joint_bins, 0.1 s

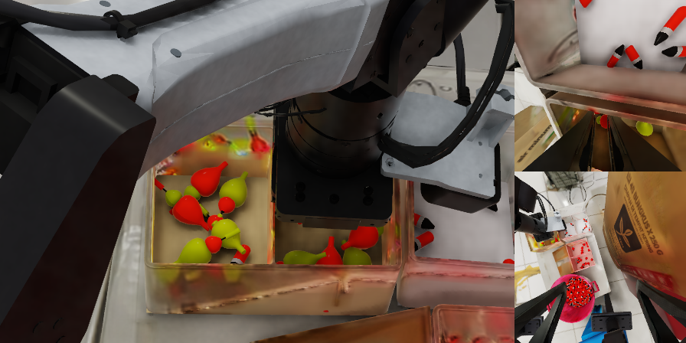R joints 15 78 98 -84 8 13, 279 -181 306, 45 -2 -89, -1 -100 1, 98. L joints -22 137 113 -55 -10 52, 479 64 27, 24 8 -97, -93 -27 -25, 19. Camera 0 -3 703, 57 13 -81, 30 -95 6

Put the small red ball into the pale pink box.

128 128 128 128 128 128 255 128 130 128 130 128 128 49
